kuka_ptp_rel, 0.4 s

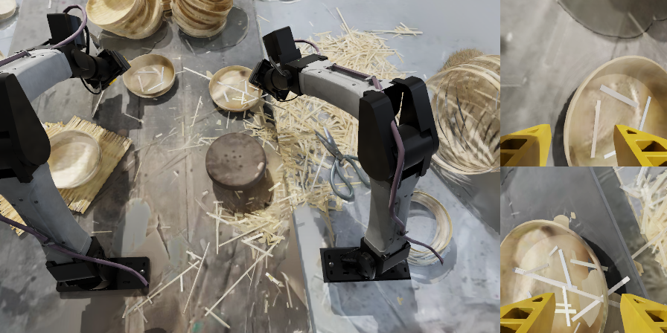R joints 25 123 90 -21 2 48, 499 -85 65, 56 23 -80, -28 -86 -44, 43. L joints 6 124 91 -22 12 -29, 541 335 63, 58 -14 -80, 39 -82 42, 42. Camera -17 -3 698, 37 -5 -93, -4 -100 3

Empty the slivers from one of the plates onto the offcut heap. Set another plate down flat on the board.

R: PTP_REL {A1 0.47, A2 1.64, A3 -0.26, A4 2.09, A5 0.30, A6 0.12}
R: GRIP(32.0)
L: PTP_REL {A1 -0.63, A2 1.26, A3 -0.69, A4 2.02, A5 -0.26, A6 -0.81}
L: GRIP(31.3)
